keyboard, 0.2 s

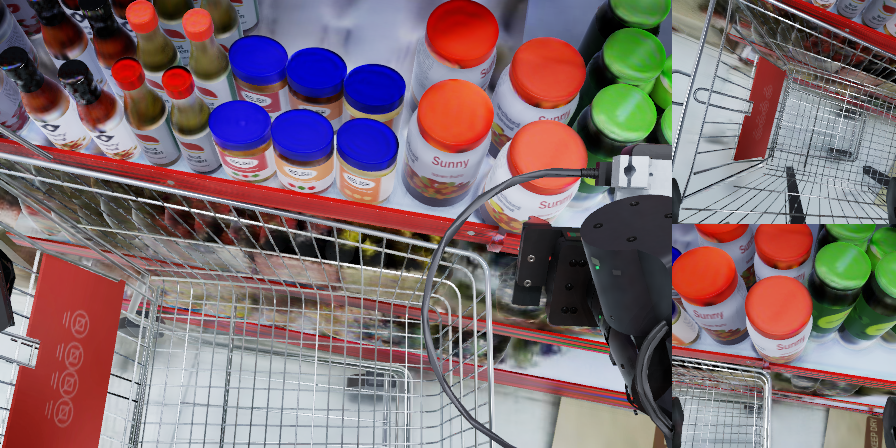R 207 560 226, 5 66 75, 100 -2 -5, 97. L -286 510 166, -7 90 43, 98 -2 20, 98. Camera 802, 0 92 38, 100 0 0

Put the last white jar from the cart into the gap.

esc
